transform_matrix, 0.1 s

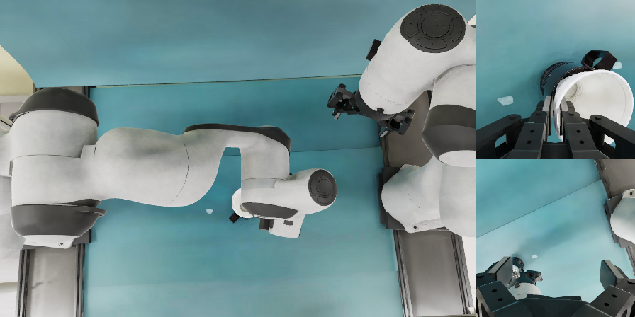R 100 -244 400, -2 -1 -100, -43 -90 2, 85. L -8 -62 86, 5 30 -95, 17 94 31, 8. Camera -157 6 1180, 24 -1 -97, -4 -100 0
right matrix: 0.903 -0.429 -0.023 0.100 -0.429 -0.903 -0.008 -0.244 -0.017 0.017 -1.000 0.400; gripper: 0.085
left matrix: -0.983 0.174 0.049 -0.008 0.181 0.936 0.302 -0.062 0.007 0.306 -0.952 0.086; gripper: 0.008

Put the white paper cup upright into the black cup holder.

right matrix: 0.903 -0.429 -0.024 0.100 -0.429 -0.903 -0.008 -0.244 -0.018 0.018 -1.000 0.399
left matrix: -0.983 0.177 0.039 -0.009 0.180 0.932 0.314 -0.059 0.019 0.315 -0.949 0.085
